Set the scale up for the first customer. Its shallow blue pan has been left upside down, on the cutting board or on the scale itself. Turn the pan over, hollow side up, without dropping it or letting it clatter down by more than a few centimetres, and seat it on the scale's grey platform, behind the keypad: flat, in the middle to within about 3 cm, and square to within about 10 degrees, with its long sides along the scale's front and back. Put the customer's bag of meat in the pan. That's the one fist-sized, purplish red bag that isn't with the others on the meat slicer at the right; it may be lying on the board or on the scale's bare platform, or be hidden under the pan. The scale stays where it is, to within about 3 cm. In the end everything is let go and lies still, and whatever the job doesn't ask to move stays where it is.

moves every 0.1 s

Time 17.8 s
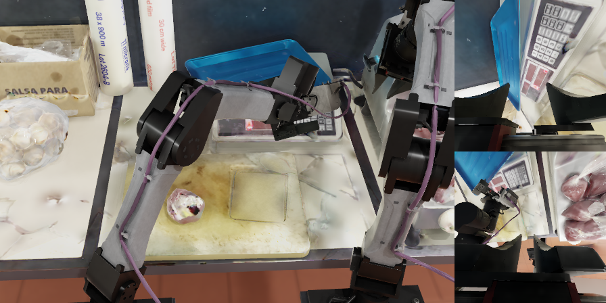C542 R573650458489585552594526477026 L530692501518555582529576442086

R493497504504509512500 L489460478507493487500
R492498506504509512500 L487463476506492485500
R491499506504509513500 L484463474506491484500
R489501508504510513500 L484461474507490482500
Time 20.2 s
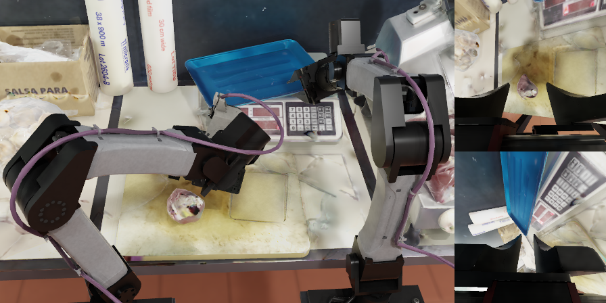C542 R537677497476562574535577447026 L486689444482554582596529501086

R490523517497508506500 L499496488505488482500
R493519518499507505500 L499497488505488483500
R493518518500506504500 L498498487504489483500
R495516511499505503500 L504494495505492485500
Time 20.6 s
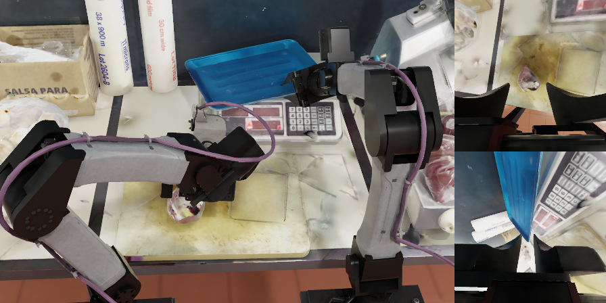C542 R535683503477561576527579445026 L482692438478556580597518514086

R496513509499504502500 L505493497505494487500
R497511509500503502500 L505494496504495489500
R497512510 L504495496503495491500
R497512508499502501500 L505494497503496491500
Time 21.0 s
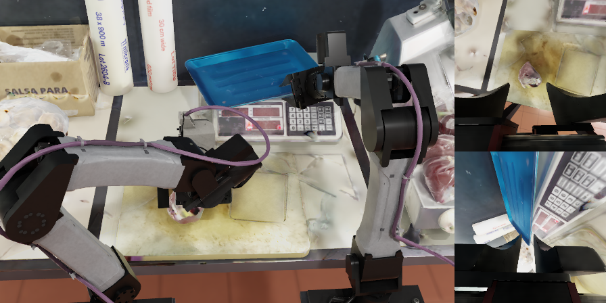C542 R534685505477561576523579444026 L480693435476557579597511522086

R497510507 L505494498503497491500
R496508508500502501500 L505494498503498492500
R496506509 L506494498503498492500
R496505509 L506494499502498493500
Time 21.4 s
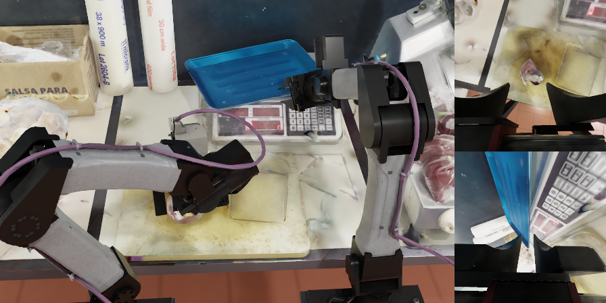C542 R534688507478562575522579442026 L479695433475558578596505527086

R497503508 L507493501502499494500
R497500507 L509492503502501496500
R497497506 L510492504502502497500
R497496506503501500500 L509492504502503498500
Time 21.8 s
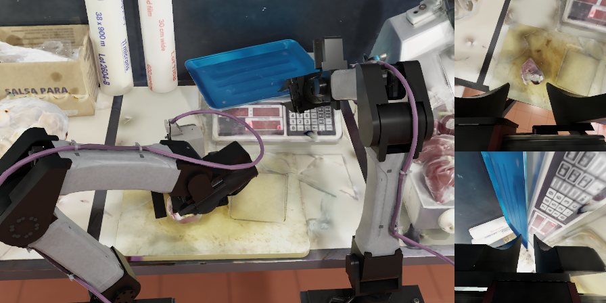C542 R534690507478562575521578442026 L479695433475558578596503529086

R497496506 L509492504502503498500
R498498504 L509492504502503498500
R499499503 L509492504502502498500
R500498503 L507492503
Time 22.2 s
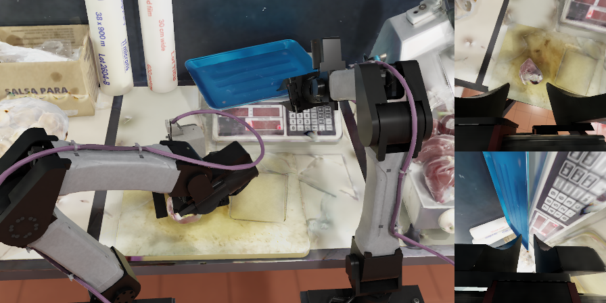C542 R533690508479561576521579442026 L479694433476558578596502528086

R499496503 L506493503
R499496502 L506493504
R499497502 L504494503
R500498501 L502497502
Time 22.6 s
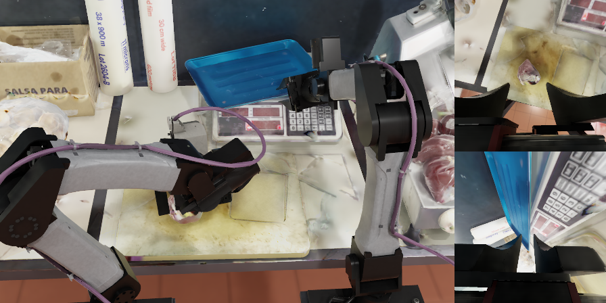C542 R533689508479561576521579443026 L481693433477557579596501527086

hold
hold
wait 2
R499504504 L501504502500493500500
R497507508 L502508503499485500500
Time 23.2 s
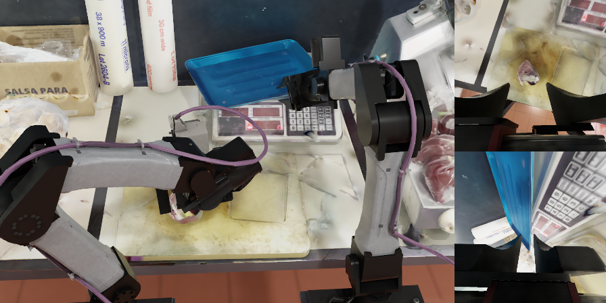C542 R533689510479560577521580443026 L481693434474557578595503530086

R496510511 L503512504499479499500
R495511511 L505513505501475496500
R495510511 L506511506504475493500
R496509511 L505512506505475493500
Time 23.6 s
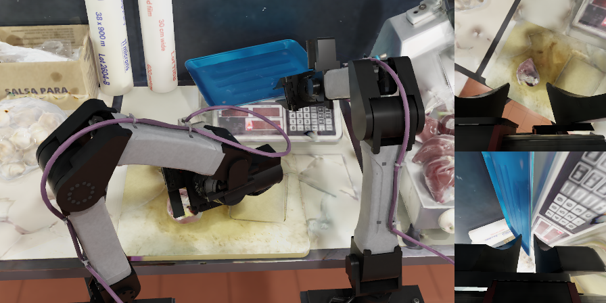C542 R531693513478561577521580443026 L483697435457558569587506549086

R496508510499500501500 L501514507505480493500
R496508509 L498516508504484494500
R496507508 L491518509502489496500
R496507507 L489520509501492498500
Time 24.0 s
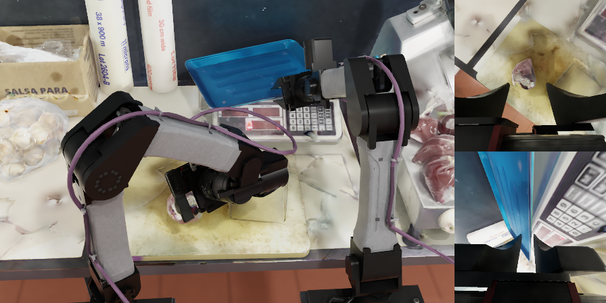C542 R530695517478561576520579443026 L484700439451558566580498561086

R497505504 L488516504499495500500
R498504503 L483519500497497504500
R498503503 L482520500496498504500
R498503503 L481521499496499505500
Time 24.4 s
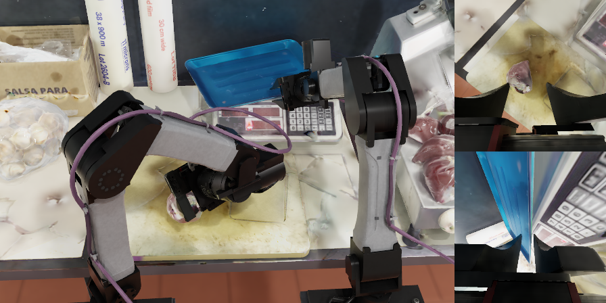C542 R530696518478561576520579443026 L483703442452557566578494562087

R498503502 L482519496495499506500
R498502501 L483519494494498505500
R498502500 L484520495494498504500
L484522496495498504500
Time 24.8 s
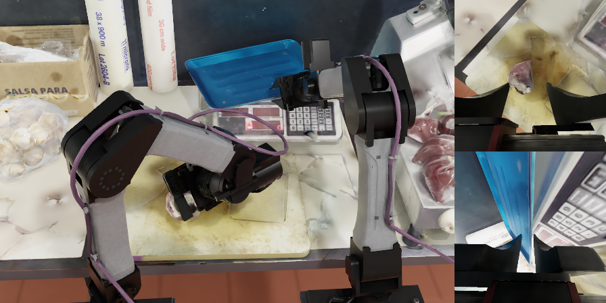C542 R530696518478561576520579443026 L482704443451556567579495562087

R499502500 L483523496494498504500
R500502499 L483524495494498503500
L486522493494498502500
L488519491494498502500
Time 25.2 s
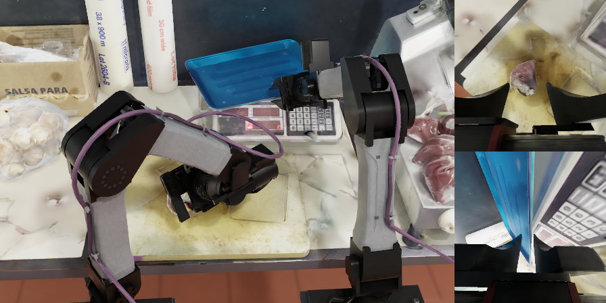C542 R530697518478561576520579443026 L481706444450555567579496562087

L489516491494498502500
L490515491494498502500
L490514491494498502500
L490514492495498502500
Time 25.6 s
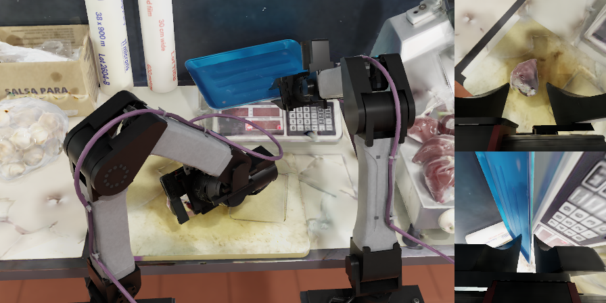C542 R530697518478561576520579443026 L480708444449557565578498562087

L491511493496498501500
L494506496
L498503498
hold
